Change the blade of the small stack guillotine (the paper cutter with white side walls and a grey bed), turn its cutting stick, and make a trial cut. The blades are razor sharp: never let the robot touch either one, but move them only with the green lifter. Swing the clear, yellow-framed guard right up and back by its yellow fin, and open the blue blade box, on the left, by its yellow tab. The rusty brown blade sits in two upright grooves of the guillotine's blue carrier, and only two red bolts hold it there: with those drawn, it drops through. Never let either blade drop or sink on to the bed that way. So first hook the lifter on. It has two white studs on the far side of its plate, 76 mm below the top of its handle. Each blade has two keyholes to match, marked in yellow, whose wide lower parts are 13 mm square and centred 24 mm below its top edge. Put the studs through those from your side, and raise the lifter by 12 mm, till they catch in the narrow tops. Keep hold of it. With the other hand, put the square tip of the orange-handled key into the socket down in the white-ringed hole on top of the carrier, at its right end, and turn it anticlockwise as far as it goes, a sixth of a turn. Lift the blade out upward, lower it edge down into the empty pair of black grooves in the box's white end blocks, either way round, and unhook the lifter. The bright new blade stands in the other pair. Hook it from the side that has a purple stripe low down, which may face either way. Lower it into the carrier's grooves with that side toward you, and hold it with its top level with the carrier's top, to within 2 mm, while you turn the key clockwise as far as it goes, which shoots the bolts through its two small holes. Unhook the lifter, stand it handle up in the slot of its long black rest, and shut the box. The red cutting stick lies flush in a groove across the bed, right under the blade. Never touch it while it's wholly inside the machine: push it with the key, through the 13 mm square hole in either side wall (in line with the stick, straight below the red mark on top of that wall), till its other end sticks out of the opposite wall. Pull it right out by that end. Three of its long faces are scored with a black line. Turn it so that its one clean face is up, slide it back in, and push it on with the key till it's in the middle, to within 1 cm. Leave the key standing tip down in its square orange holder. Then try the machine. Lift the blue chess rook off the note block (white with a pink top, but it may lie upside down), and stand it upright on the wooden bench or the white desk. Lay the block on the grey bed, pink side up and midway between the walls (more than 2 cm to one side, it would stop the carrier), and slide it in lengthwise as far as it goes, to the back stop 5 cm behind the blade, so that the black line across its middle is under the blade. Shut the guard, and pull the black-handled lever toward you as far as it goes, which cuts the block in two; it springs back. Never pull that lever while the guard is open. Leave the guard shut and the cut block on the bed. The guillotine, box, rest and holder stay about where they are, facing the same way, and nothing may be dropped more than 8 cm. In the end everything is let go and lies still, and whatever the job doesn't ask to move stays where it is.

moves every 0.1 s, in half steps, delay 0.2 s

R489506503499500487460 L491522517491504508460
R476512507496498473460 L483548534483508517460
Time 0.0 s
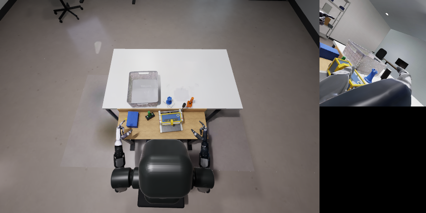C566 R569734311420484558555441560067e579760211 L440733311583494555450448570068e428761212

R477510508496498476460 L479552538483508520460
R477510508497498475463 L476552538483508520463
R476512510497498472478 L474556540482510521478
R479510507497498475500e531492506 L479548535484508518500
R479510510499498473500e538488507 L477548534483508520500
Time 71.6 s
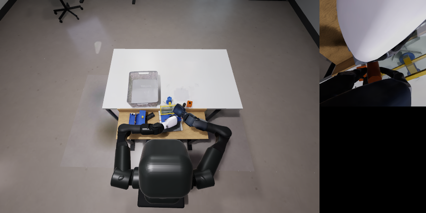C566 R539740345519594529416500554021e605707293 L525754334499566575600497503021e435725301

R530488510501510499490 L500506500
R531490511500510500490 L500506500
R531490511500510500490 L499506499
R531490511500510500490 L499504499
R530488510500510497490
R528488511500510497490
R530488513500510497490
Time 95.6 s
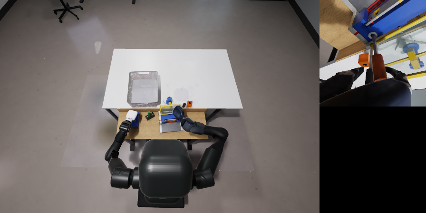C566 R539739343533582547415504553039e603713292 L452771341505600508526491596028e414752259

R493500496 L581522479496496496500e596544486
R494500497 L579522478496494499500e612544482
R494502497 L586522473494492497500
R494502497 L578520473493492499500
R497500497 L554514480494494497500e581518479
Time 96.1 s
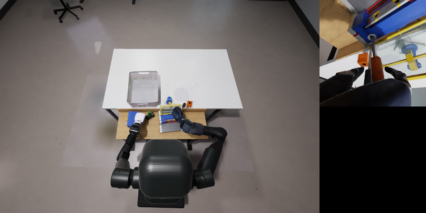C566 R538739343533581548415504552039e602714293 L468775337504600506519494598028e434760257

L542508486496494496500e584516476
L540510486493492496500
L541510485494494497500
L531508489496494499500e561504482
L525508489496494499500e558502482
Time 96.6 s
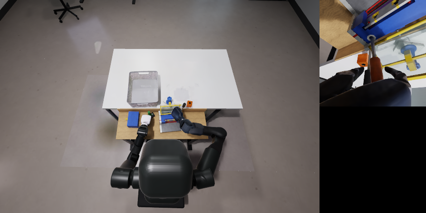C566 R538739342533581548415504552039e601714293 L479777334506600502513497599028e450764254

L525508489496496499500
L520508492496498499500
L516508493497496500500
L516506493e534498489
L517506492497498500500e535498487
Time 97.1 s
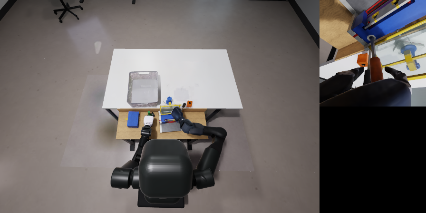C566 R538739342533581548415504552039e601714293 L484778332506600500508499600028e460764251

L511504494
Re499510496 L503504497
Re499510496 L499504499
R497504500 L497504497
R497502500 L499504499
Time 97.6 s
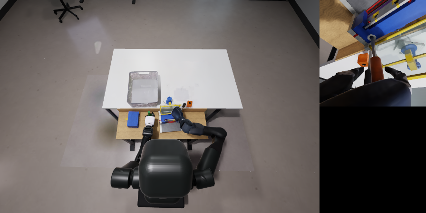C566 R538739342533581548415504553039e601714293 L486778331507600499507500600028e463764250

L499502499
hold
hold
hold
hold
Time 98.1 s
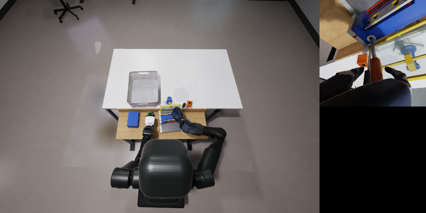C566 R538739342533581548415504552039e601715293 L486779331506600499507501600028e463764250

R504498504497500503500
R507498507496500504500
R507498507497500503460
R507498504500502500460
R504498504500502500484
R503498503500500500484
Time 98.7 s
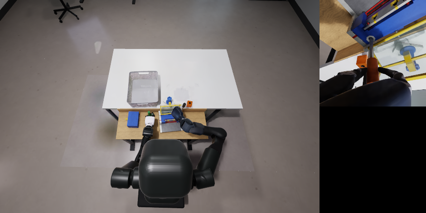C566 R538739343531583546414504552020e602714292 L486779331506600499507501600029e463764250

R503498503501500501484
R507500507496500504490
R513500510491500508490
R511498509494500506490
R511498509494500506490
R511498511493500507490
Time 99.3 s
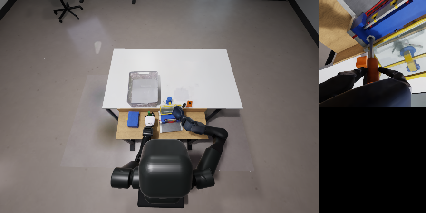C566 R539739344528586543414502551020e603713292 L486779331506600499507501600029e464764250

R511500509494502506490
R507500504
R506500503
R504500504
R503500503
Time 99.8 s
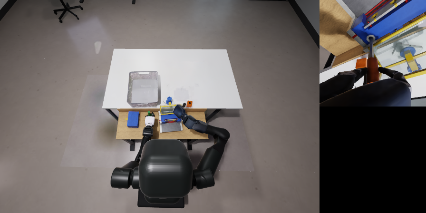C566 R540739345524589539414501552020e605712291 L486779331506600499507501600029e464764250

R503500503
hold
hold
hold
hold
R501488501
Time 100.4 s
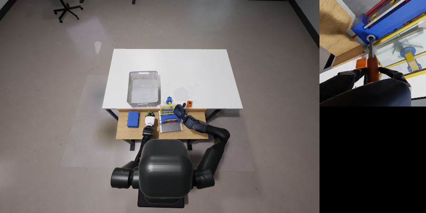C566 R540739345524589539414500552020e605712291 L486779331506600499507501600029e464764250

R501476501
R500464500
R500456500
R497454494500492492490
R493454487496484482490e499428527
R489468483494478475490e493420530
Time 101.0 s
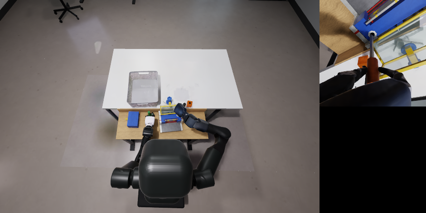C566 R541734345526589537414504551020e605706293 L486779331506600499507501600029e464764250

R492476486496476470490
R492484486494478469490
R490492482492478469490
R493494479489478472490e479428524
R493496479489476472490e476420524
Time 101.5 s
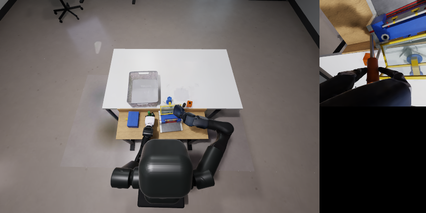C566 R542732340543584534411531534020e603693298 L486779331506600499507501600029e464764250

R501482487492480472490
R506480489490482470490
R513494482483486469490e467436518
R514500477482488470490e465432515
R518488482482494473490
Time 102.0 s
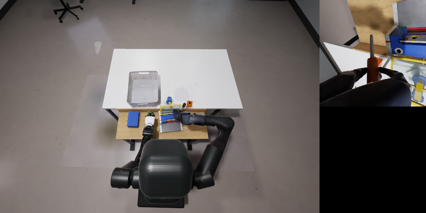C566 R547736332563574526422562512020e597679303 L486779331506600499507501600029e464764250

R520488480479498476490
R528498477476506476490
R533504473475512480490e472452506
R531506475476518484490e475450503
R526494483480524489490
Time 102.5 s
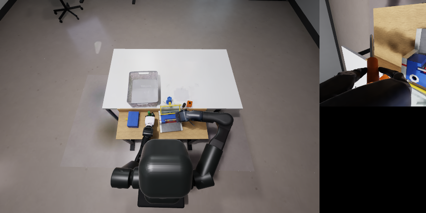C566 R556738324578563504437578500020e592670304 L486779331506600499507501600029e464764250

R518496484482528493490
R526506477480530494490
R523510475480530497490e489476500
R521514476482534499490e487472499
R513504487487534499490
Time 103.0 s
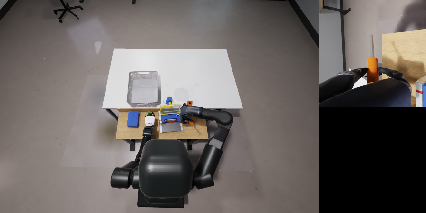C566 R562739319578557474441581500020e591666305 L486779331506600499507501600029e464764250

R503502492489534503490
R510510484486534503490
R511514483484536501490e500498500
R514518483484538501490e499498501
R506512494489534503490
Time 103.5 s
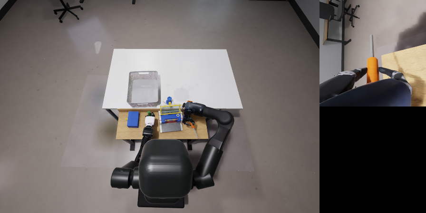C566 R565741314564552443441580507020e591665304 L486779331506600499507501600029e464764250

R497510497490534507490
R504516493489538506490
R509520492487538507490
R510520493486538506490
R508520497487538504490e516520496
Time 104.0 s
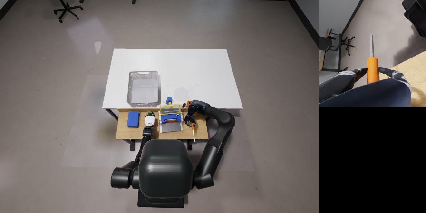C566 R566744314536548420440578520020e594668303 L486779331506600499507501600029e464764250

R507520499489538506490e514520494
R507520504490538507490
R507522507491538508490
R510524507491540508490
R510524507491540508490
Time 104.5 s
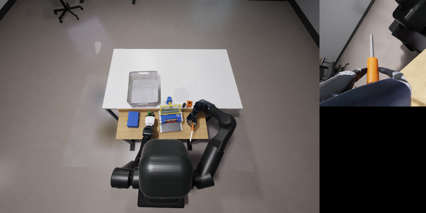C566 R567748315504542409444576533020e598674302 L486779331506600499507501600029e464764250

R513526510493538507490
R514528511494538508490
R516530516494540508490
R520532517494540508490
R523534520496540510490
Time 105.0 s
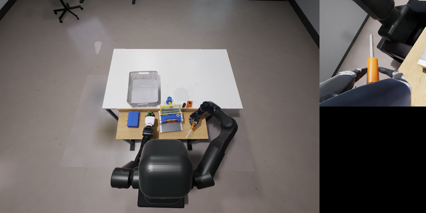C566 R570752319474538411451574546020e603680299 L486779331506600499507501600029e464764250

R524536521499540510490
R530542521500540508490
R532544521500540508490
R535550524504538507490
R537552526507538507490
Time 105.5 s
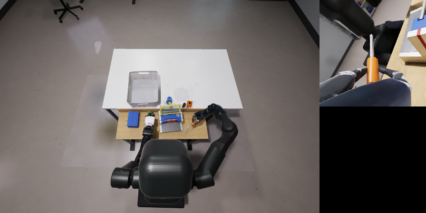C566 R576759327442535426463569562020e607690295 L486779331506600499507501600029e464764250

R537556526510536507490
R537562526513534507490
R521546510507520504490
R510552507508514503490
R501550518516514504490e494558483
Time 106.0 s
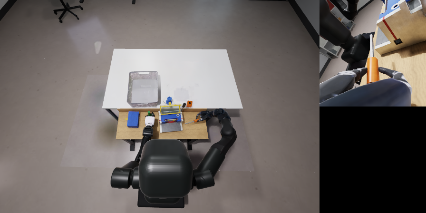C566 R586770335422539451482560578020e610701291 L486779331506600499507501600029e464764250

R501552518516514504490e492562483
R500544497503508503490
R492540494504504501490
R483532506510502501490
R483528508510502504490
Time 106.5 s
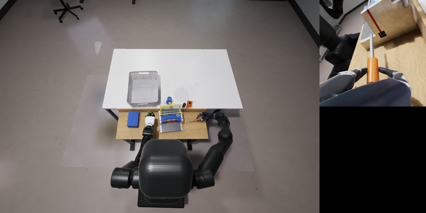C566 R589779339417543464489551586020e609711288 L486779331506600499507501600029e464764250

R484526504507500504490
R482524501506500503490
R480520503506500503490
R483518503506500503490
R484518504506500503490
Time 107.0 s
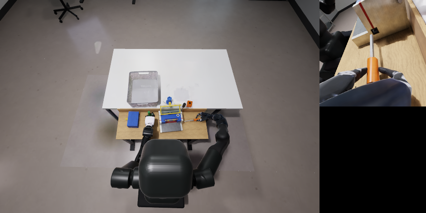C566 R588783342416546469491544590020e607715287 L486779331506600499507501600029e464764250

R484518504504500501490
R484512501e494520491
R483506500e499514493
R487508493
R489508491
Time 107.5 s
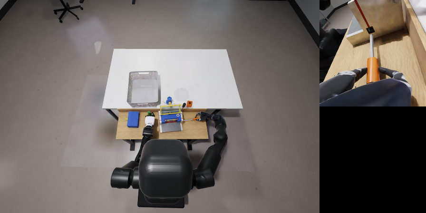C566 R588784344416548473492539592020e605719287 L486779331506600499507501600029e464764250

R489504494
R489504497
R492502497
R494502497
hold
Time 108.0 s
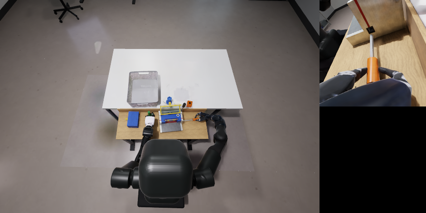C566 R587785343416547472491540591020e606719286 L486779331506600499507501600029e464764250

hold
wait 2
R494500500500502500490
R489500500
R490498499
R496498499500502500490
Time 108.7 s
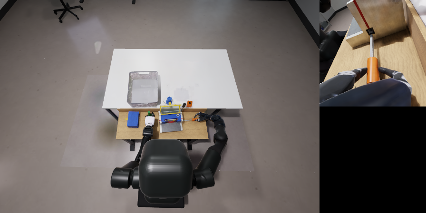C566 R583786343415545472491540591020e606719286 L486779331506600499507501600029e464764250

R494498500
R493498499
Re507506490
Re503508492
R504502496
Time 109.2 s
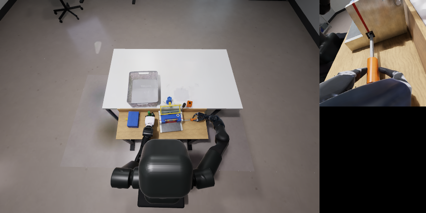C566 R581785343415546473492540591020e608718285 L486779331506600499507501600029e464764250

R503504494
hold
hold
hold
hold
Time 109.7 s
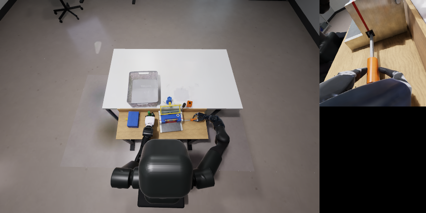C566 R582786342415545472492540591020e608719284 L486779331506600499507501600029e464764250

hold
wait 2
R494500500
R489502500
R490502499
R489502497
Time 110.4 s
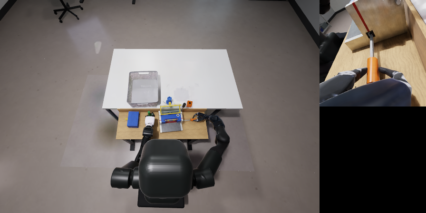C566 R580786342415545472491540591020e608718284 L486779331506600499507501600029e464764250

R489502497
R490502499
Re503508492
Re501510493
R500504497
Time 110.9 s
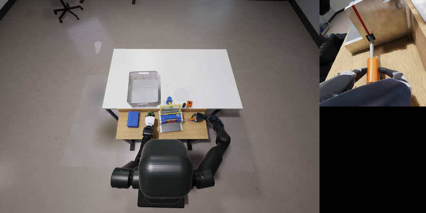C566 R579785342416546472491540591020e609718283 L486779331506600499507501600029e464764250

R497504497
hold
hold
hold
hold
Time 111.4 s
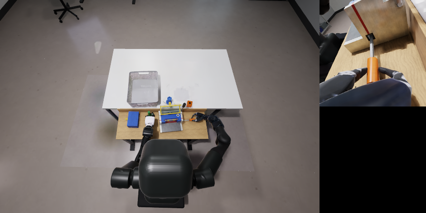C566 R579786342415545472492540591020e610719282 L486779331506600499507501600029e464764250

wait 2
R482500499
R463500497
R453498496
R452496497
R453498496
R459498496
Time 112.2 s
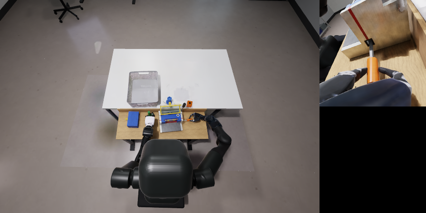C566 R569786342415545473492541591020e610719282 L486779331506600499507501600029e464764250

R470498496
R475498497
R479498499
R479498499
R482498499
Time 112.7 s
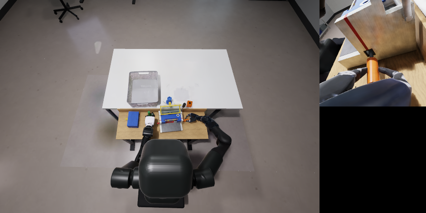C566 R562786341415545473492541591020e610719282 L486779331506600499507501600029e464764250

R487500499
R487500499
R484500499
R482500499
R487500499
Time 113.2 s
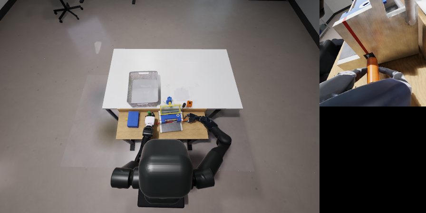C566 R560786340415545473493541591020e610719282 L486779331506600499507501600029e464764250

R490500499
R494500500
R497500500
hold
Re499508496
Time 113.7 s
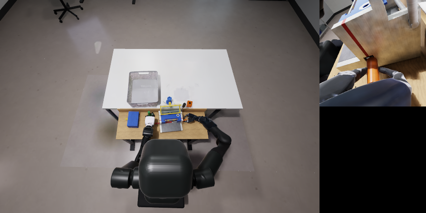C566 R559786340415545473493541591020e610719282 L486779331506600499507501600029e464764250

Re499508496
hold
hold
hold
hold
R528500503 L511510500
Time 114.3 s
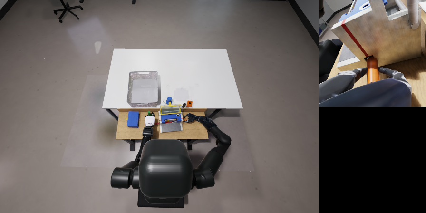C566 R559786340415546472492541591020e610719282 L486779331506600499507501600029e464764250

R558500504 L521518501501500499500
R559500506 L521518501
R569502507501504499490 L520520500
R578498507 L521524501
R561502504 L516518499
